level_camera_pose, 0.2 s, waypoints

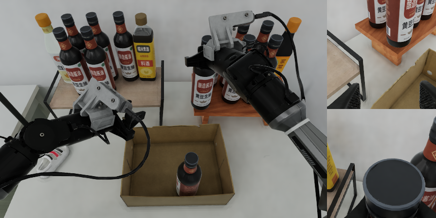R 100 348 453, -16 46 88, 98 -2 19, 28. L -90 408 312, 63 46 62, 71 -2 -70, 51. Camera 708, -3 79 61, 100 4 0
R525587363484546588598498519028 L478602328563546562571498430051

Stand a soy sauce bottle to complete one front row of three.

R535571372494528596600497507013 L488604318585539536544488411051
